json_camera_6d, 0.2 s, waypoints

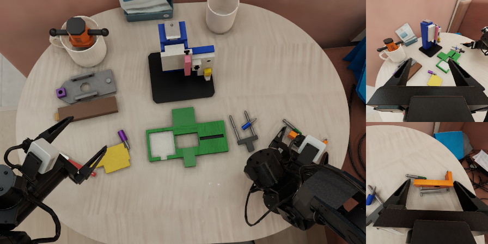R 278 53 912, 48 -56 68, 83 53 -15, 100. L -186 28 755, 61 -68 41, 78 60 -16, 87. Camera 910, 0 -26 -97
{"right": {"position": [0.278, 0.053, 0.912], "rotation": [0.277, -0.636, -0.720, 0.835, 0.530, -0.147], "gripper": 0.100}, "left": {"position": [-0.186, 0.028, 0.755], "rotation": [0.140, -0.419, -0.897, 0.780, 0.604, -0.160], "gripper": 0.087}}

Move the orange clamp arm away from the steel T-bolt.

{"right": {"position": [0.281, 0.051, 0.916], "rotation": [0.277, -0.636, -0.720, 0.834, 0.531, -0.149], "gripper": 0.100}, "left": {"position": [-0.186, 0.028, 0.755], "rotation": [0.140, -0.420, -0.896, 0.780, 0.604, -0.161], "gripper": 0.088}}
